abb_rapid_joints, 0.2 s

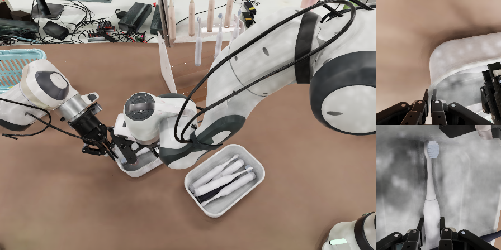R joints 55 39 5 -106 -38 153 -34, 349 53 26, 30 7 -95, 77 58 28, 24. L joints -28 20 -8 -138 -61 134 -10, 287 165 64, -43 -52 -74, 53 -81 27, 7. Camera -111 -69 769, 59 -1 -80, -2 -100 0
T_ROB_R: MoveAbsJ [55.3,38.9,5.5,-106.1,-37.7,152.9,-33.5], vmax, fine, tool0;
T_ROB_R: g_MoveTo 23.7;
T_ROB_L: MoveAbsJ [-27.8,19.7,-8.2,-137.6,-61.3,133.7,-9.7], vmax, fine, tool0;
T_ROB_L: g_MoveTo 7.5;

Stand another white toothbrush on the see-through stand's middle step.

T_ROB_R: MoveAbsJ [44.2,34.1,15.4,-115.0,-32.0,163.2,-43.7], vmax, fine, tool0;
T_ROB_R: g_MoveTo 0.3;
T_ROB_L: MoveAbsJ [-27.9,19.9,-8.2,-137.6,-61.3,133.8,-9.8], vmax, fine, tool0;
T_ROB_L: g_MoveTo 0.1;
